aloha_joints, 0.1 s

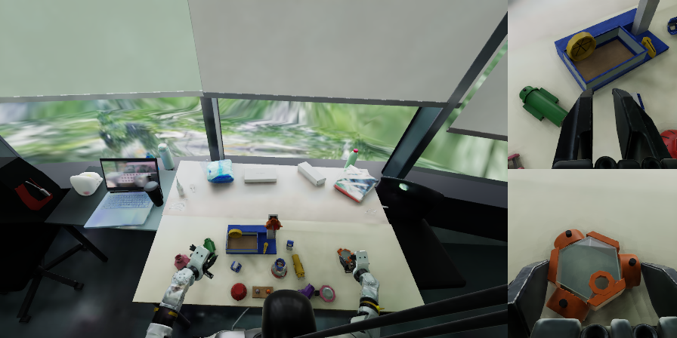R joints -33 -50 11 54 38 4 34, 379 -335 15, 86 13 -50, 15 -99 0, 68. L joints 23 83 31 -18 -74 29 -24, 290 235 159, 75 -44 -49, -50 -87 0, 13. Camera -73 66 1016, 70 4 -71, 6 -100 0
[0.396, 1.447, 0.537, -0.308, -1.292, 0.503, -0.422, 0.15, -0.569, -0.871, 0.194, 0.949, 0.662, 0.069, 0.594, 0.83]

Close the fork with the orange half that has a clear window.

[0.396, 1.447, 0.537, -0.308, -1.292, 0.503, -0.422, 0.16, -0.569, -0.864, 0.207, 0.931, 0.653, 0.077, 0.584, 0.33]
